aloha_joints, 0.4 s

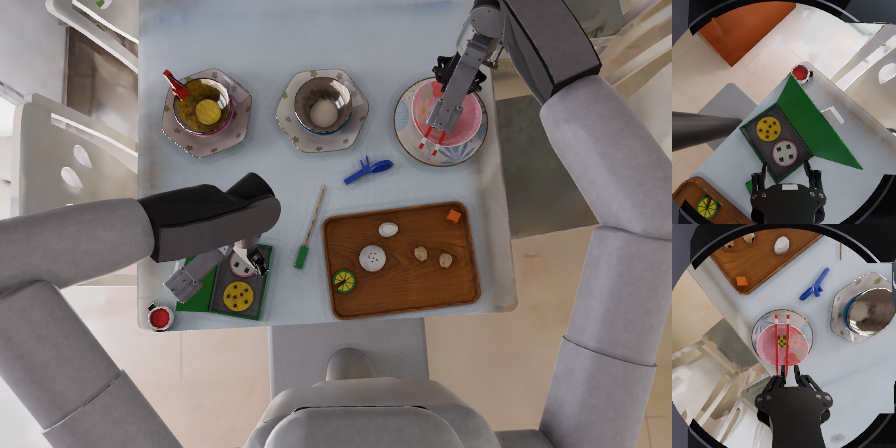R joints 101 17 -130 -41 24 -44 72, 568 -206 177, 0 1 -100, 50 86 1, 15. L joints -107 30 139 -104 49 -60 -25, 296 201 66, -17 19 -97, 74 68 0, 70. Camera 201 25 1012, 15 -1 -99, -6 -100 0
[-1.866, 0.519, 2.433, -1.808, 0.861, -1.040, -0.443, 0.99, 1.763, 0.301, -2.268, -0.716, 0.417, -0.761, 1.251, 0.22]

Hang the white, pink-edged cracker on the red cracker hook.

[-1.750, 0.536, 2.414, -1.770, 0.941, -1.007, -0.455, 1.00, 1.763, 0.301, -2.268, -0.716, 0.417, -0.761, 1.251, 0.22]
